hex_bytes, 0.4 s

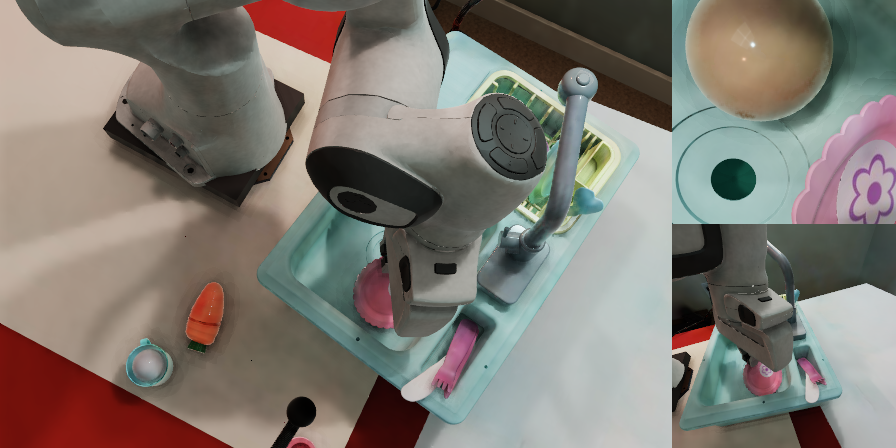R 60 721 177, -24 97 -8, 6 -7 -100, 6. Camera 828, 0 96 28, 100 0 0

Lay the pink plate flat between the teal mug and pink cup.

7F18296C08647FA8D7FFF
